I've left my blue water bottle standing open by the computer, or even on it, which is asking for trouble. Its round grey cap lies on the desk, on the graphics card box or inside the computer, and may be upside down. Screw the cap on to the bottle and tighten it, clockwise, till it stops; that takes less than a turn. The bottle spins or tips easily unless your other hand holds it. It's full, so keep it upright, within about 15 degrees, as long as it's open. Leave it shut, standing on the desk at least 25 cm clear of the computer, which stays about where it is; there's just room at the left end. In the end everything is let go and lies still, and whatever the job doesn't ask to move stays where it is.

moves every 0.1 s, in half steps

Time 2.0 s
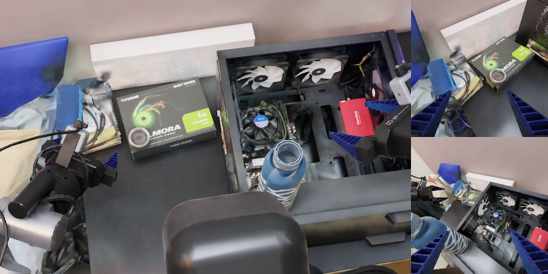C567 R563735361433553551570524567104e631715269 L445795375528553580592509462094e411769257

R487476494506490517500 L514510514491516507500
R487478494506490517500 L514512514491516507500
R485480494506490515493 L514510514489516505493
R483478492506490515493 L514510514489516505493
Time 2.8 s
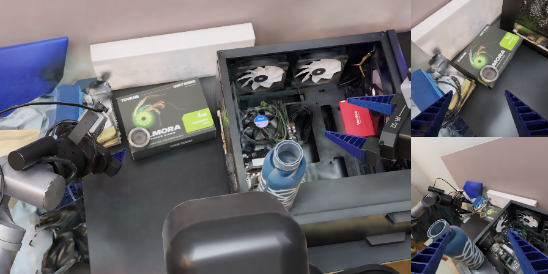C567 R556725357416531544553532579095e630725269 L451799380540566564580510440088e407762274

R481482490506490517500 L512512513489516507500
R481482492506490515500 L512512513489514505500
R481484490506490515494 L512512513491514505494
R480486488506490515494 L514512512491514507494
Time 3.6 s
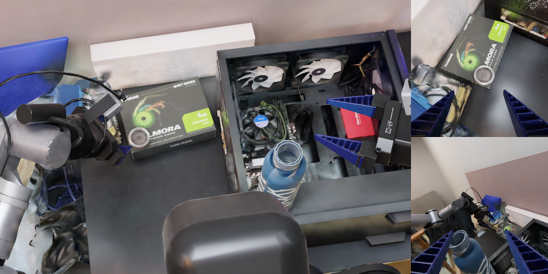C567 R548719353406509533534534588087e628735272 L455804384545577545565507424083e411755290

R485490494504494512493 L509510505493510505500
R485490492504494512500 L511508507493512505500
R485490492503492510500 L509508505494510503500
R485492492503492510500 L507508505494508503500
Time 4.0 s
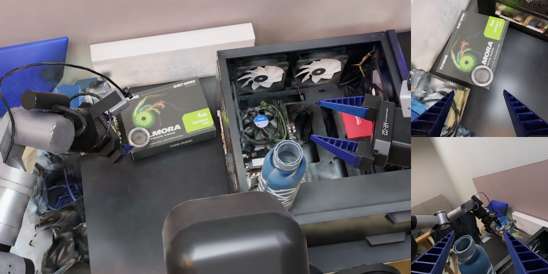C567 R545716351404501528527533590081e626738274 L457806385545580538559505419083e413753295

R489492493503494508500 L506508503494508503500
R491494495501496506500 L507504505496506502500
R492494497503496506494 L502506502496504502494
R492496497503496508494 L502506500496506502494
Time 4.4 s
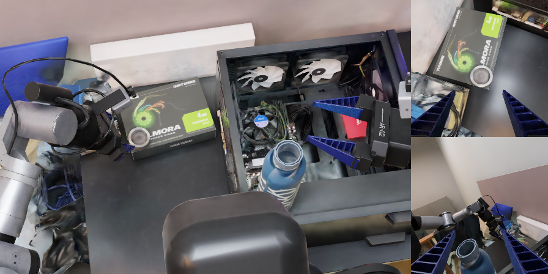C567 R543715350403496525522533592079e625741275 L458807386545583534555504417080e415751299

R494494497501498508500 L502506500496506502500
R494496497501498506500 L504506501496506501500
R491496495502496504500 L504506501496506501500
R491496495502496504500 L502504500
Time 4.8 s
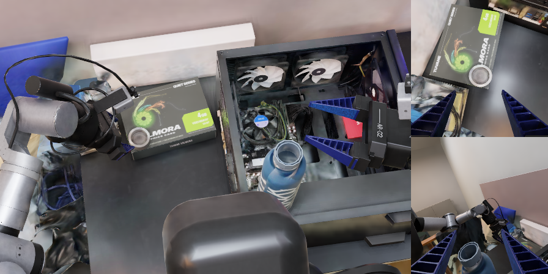C567 R542714349403491523519532593075e624743276 L458809386545584530552502414077e417750302

R493494495501496506500 L502504500496504502500
R494496497501496506500 L502506500496506502500
R494496497 L504504501
R494496497502498504500 L502506500496504502500
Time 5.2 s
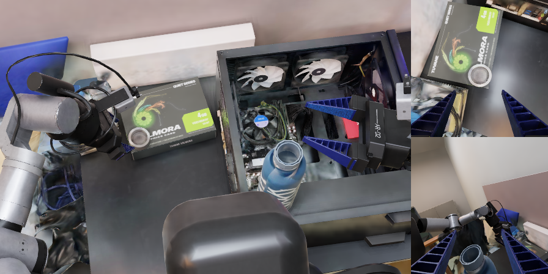C567 R541713349403489521516532593075e623744277 L458810386545585527550501413077e419749303

R494494497503496506500 L502506500496506502500
R494496497501496506500 L502504502
R494496497501498506500 L502504500498504500500
R494496497 L504502499e501486510
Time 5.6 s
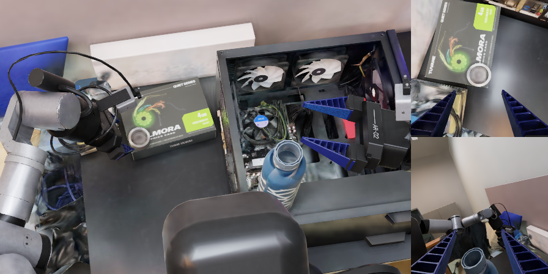C567 R539712348403485519513531594075e622746278 L458811385545586524546500411077e420748305

R496498497 Le499488508
hold
hold
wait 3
L507518505
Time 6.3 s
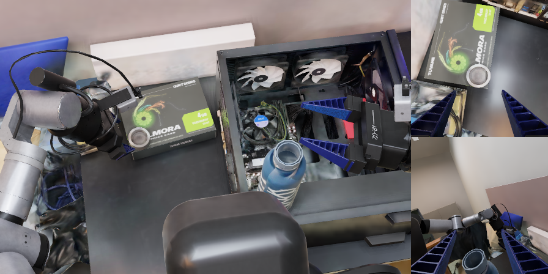C567 R539712348403484518513531594075e622747278 L459811386545586524546500411077e420747306

L513534510
L519540510498500502495
L515534510498500502495
L513528508
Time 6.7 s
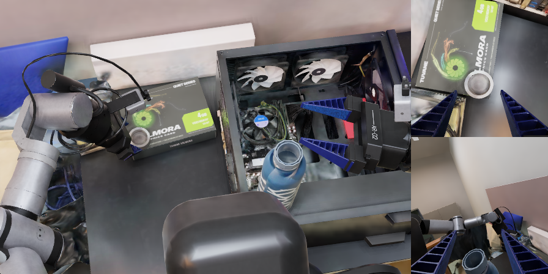C567 R539712348403484518513531594075e622747278 L462818388545587523546500411073e425748308

L509522505
L506512503
L504510503
L504512503
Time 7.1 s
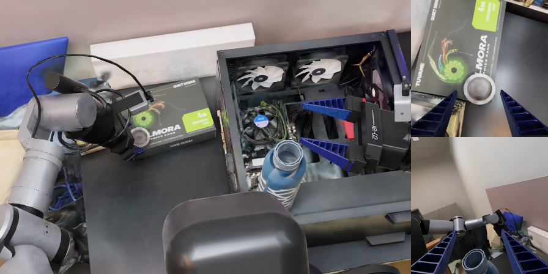C567 R539712348403484518513531594075e622747278 L463821389545587523546500411073e428748309

L506514503
L508512503
L508512503
L504512503e503492506
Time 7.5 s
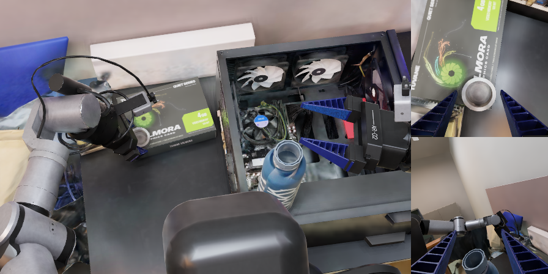C567 R539712348403484518513531594075e622747278 L465824389545586523546499411073e430748310

L502506502500500500460e499490504
L496502501500500502460
L500500500500500500460
L500500500500500500460
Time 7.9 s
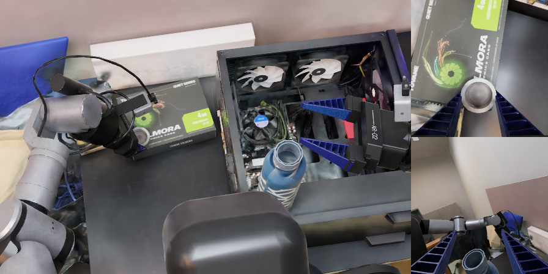C567 R539712348403484518513531594075e622747278 L465824389544587523546500411052e430747311

L500500500500500500460
L502500500500500500460
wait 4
L500476500497498494490
L500454500493494489490
